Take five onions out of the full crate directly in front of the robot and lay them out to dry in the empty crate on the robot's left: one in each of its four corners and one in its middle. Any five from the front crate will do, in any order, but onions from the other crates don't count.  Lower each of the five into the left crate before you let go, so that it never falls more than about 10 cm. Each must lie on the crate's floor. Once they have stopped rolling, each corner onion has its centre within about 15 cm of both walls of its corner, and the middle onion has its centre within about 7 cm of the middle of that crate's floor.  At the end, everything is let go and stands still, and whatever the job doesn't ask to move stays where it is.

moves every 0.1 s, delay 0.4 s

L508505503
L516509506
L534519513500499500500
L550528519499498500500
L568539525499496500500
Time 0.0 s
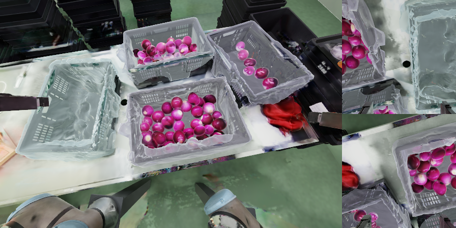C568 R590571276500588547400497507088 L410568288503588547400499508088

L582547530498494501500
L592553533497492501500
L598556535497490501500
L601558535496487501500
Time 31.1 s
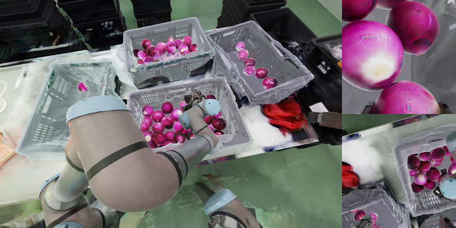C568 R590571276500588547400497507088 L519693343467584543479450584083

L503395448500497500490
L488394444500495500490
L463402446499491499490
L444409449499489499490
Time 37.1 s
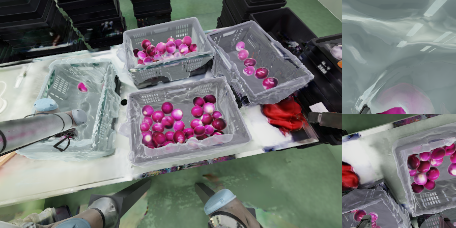C568 R590571276500588547400497507088 L326691284467588465407464496087

L566406535
L578410533502497500500
L586415530502496500500
L596424527503494500500
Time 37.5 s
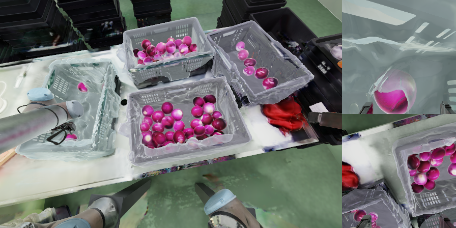C568 R590571276500588547400497507088 L334673291467588465407464496087

L603432524504493500500
L609443520504491501500
L614451516505490501500
L618460513505489501500
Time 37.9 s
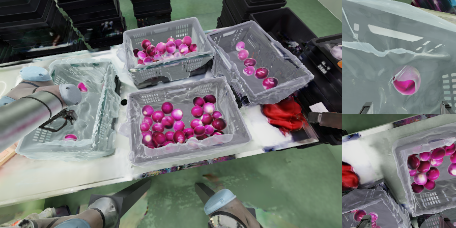C568 R590571276500588547400497507088 L353652300468589466407464493087

L621467510506488500500
L623475507507487500500
L625481504507486500500
L626488502507485500500
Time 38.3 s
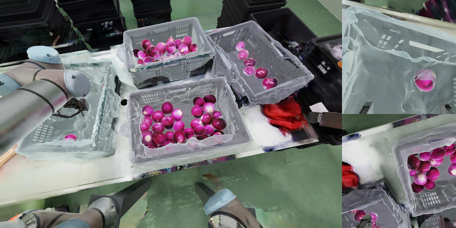C568 R590571276500588547400497507088 L379639305470590467408464484087

L627492500507485501500
L627496499508485501500
L627498498508485501500
L627500498508485501500
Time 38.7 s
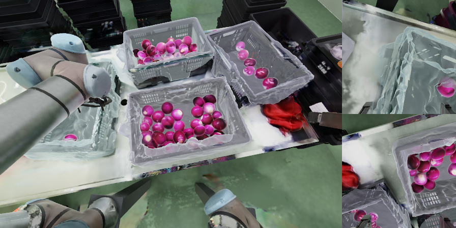C568 R590571276500588547400497507088 L409633307474591469411465472087

L627500498508485500500
L627501498507485500500
L627501498507485500500
L627502498506486500500
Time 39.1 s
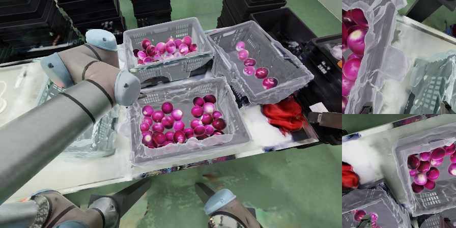C568 R590571276500588547400497507088 L439632308477593472415466459087

L627503498506487500500
L627505497506488500500
L627507497505489500500
L627511496505491501500
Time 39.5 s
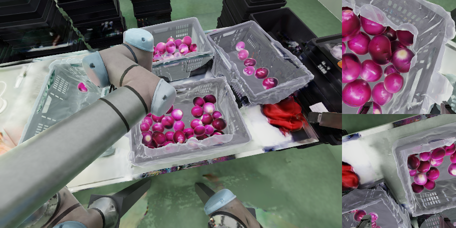C568 R590571276500588547400497507088 L469632308480595475421469447087

L626515495504492501500
L624524493503494501500
L622532491502495500500
L604547488501497500500
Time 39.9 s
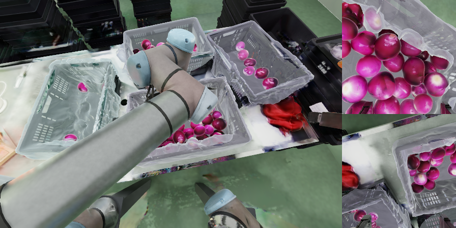C568 R590571276500588547400497507088 L500633308482596478427472438087

L586560486
L557561486
L533558487
L516542491
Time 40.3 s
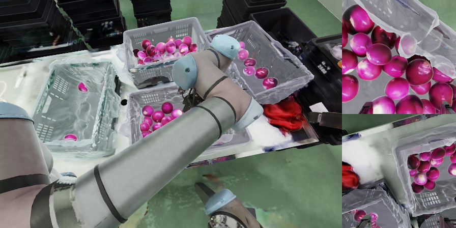C568 R590571276500588547400497507088 L529639307483596480430473434087

L506528494
L501517496
L500510498
L499505499
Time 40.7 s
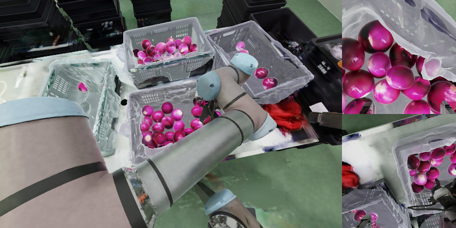C568 R590571276500588547400497507088 L543652304483597480430474433087

hold
hold
L500498500
L500497500
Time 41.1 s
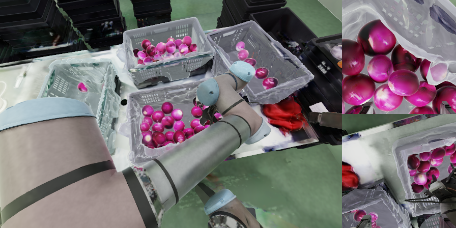C568 R590571276500588547400497507088 L543657303483596480430474433087

L500497500
L500497501
L501497501
L501498501
hold
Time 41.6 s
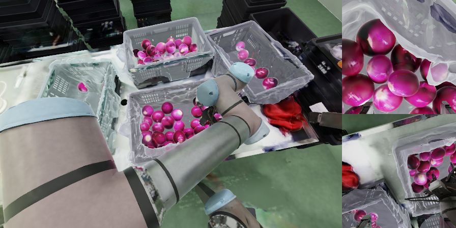C568 R590571276500588547400497507088 L543657302483596479431473433087

hold
hold
hold
hold
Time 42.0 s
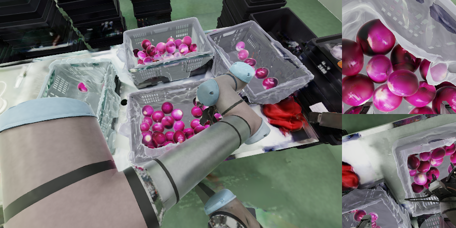C568 R590571276500588547400497507088 L543657303483596480430474433087

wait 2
L498510497501497501500
L497520494502494501500
L495537489505488502500
L493552485508482503500
L492560485507484502500
L490564485506488502500
L491558488503493501500
L491551490501496501500
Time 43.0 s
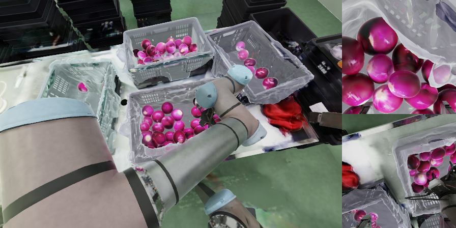C568 R590571276500588547400497507088 L542662301483597481435475428087

L493542492
L494536493
L495526494
L497518495
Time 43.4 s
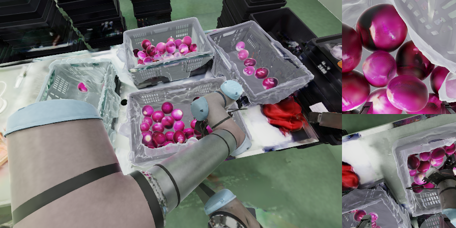C568 R590571276500588547400497507088 L540676298484597484443478421087

L498511497500500501460
L499507498500500501460
L499505498500500500460
L499504498
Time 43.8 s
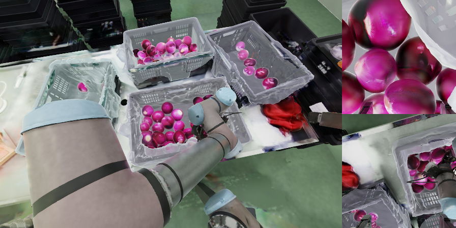C568 R590571276500588547400497507088 L539683297484597484443478421087

L499503499500500500460
L499502498500500500460
L499502498500500501460
L499501498
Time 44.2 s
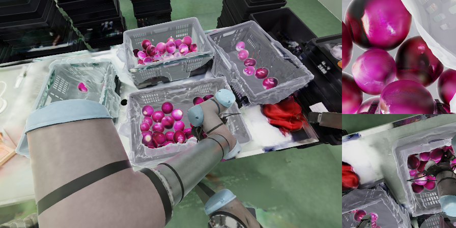C568 R590571276500588547400497507088 L539684297484597484443478420071

L499501498
L499501498
L499501498
L499501498
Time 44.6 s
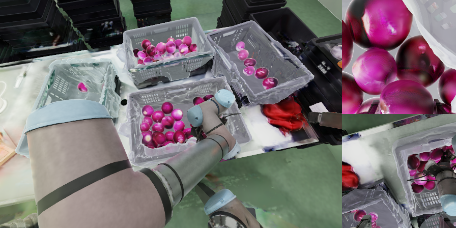C568 R590571276500588547400497507088 L539684297484598485444479420071

L499501498
L499501498
L499501498
L499493498
L499485498
L500471499
L501457500
L505434506
L507416510
L497402514
L486393517
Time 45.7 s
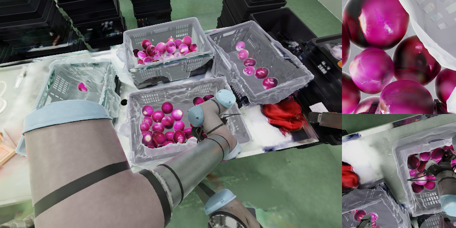C568 R590571276500588547400497507088 L538681296483597484444477421071

L463395518500500498490
L444401517499501497490
L423415515499501496490
L409428513499501495490
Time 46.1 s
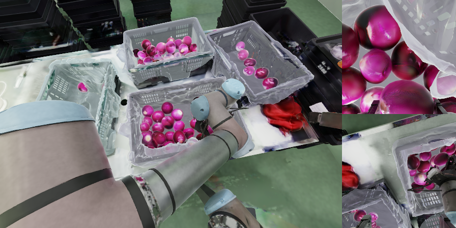C568 R590571276500588547400497507088 L539662299483597484444477421071

L397445510499501494490
L390456508499501494490
L385468506499501493490
L383476504499502492490
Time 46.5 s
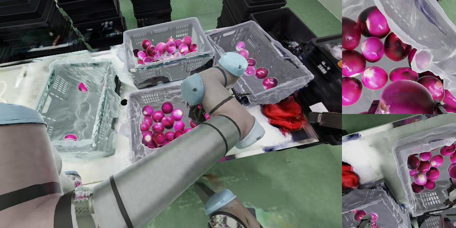C568 R590571276500588547400497507088 L525640303485598484443478421071

L381483503498502491490
L380489502498502490490
L380492501498502490490
L380495500498502489490
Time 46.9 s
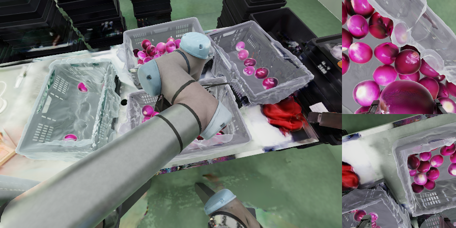C568 R590571276500588547400497507088 L499630305490598483441480422071

L380496500498502489490
L380497500498502489490
L380497500498502489490
L381498500498502489490
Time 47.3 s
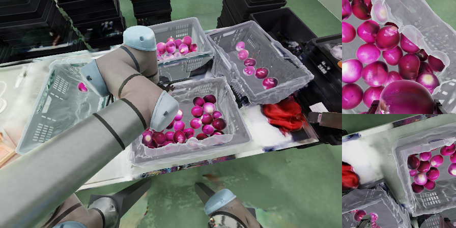C568 R590571276500588547400497507088 L470628305497598481438483423071

L380499499498502489490
L380501499498502489490
L381505498498502489490
L381509497498502489490
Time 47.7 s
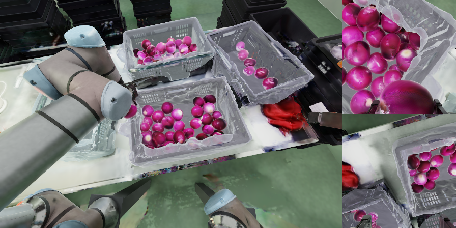C568 R590571276500588547400497507088 L441628306506598479436487424071

L383517495499502490490
L384525493499502490490
L390538489499502491490
L395550486499501492490
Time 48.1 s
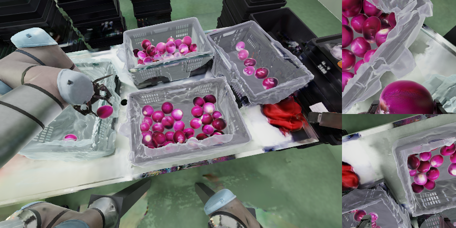C568 R590571276500588547400497507088 L413629305514596477433492426071

L410567482499501493490
L423580478499501494490
L445594474499501496490
L463603471500501497490
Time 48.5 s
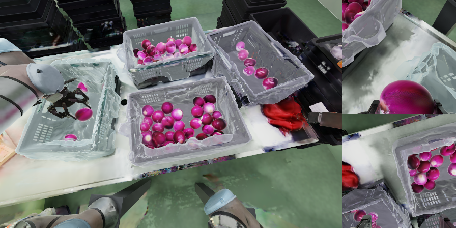C568 R590571276500588547400497507088 L386636304521595475432496427071

L484606470
L499607469
L508595472
L513583475
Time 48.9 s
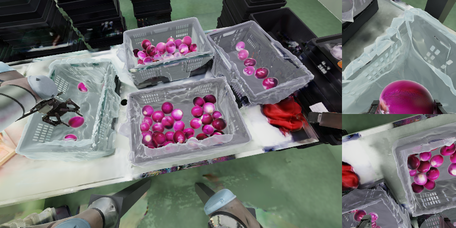C568 R590571276500588547400497507088 L368656299525593474431499428071

L513564481
L512549486
L510537489
L509530492
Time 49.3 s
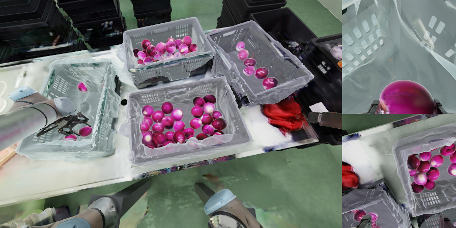C568 R590571276500588547400497507088 L368681292526593475431499428071

L506520495
L504513497
L502506499500500500517
L501502500500500500517
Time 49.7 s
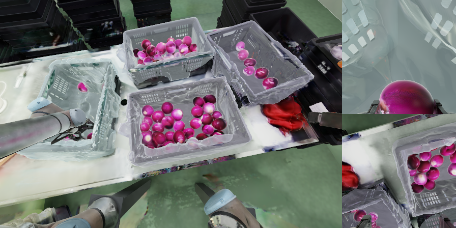C568 R590571276500588547400497507088 L371693288526593475431499428071

L501501500500500500517
L500500501500500500517
L500500501500500500513
hold
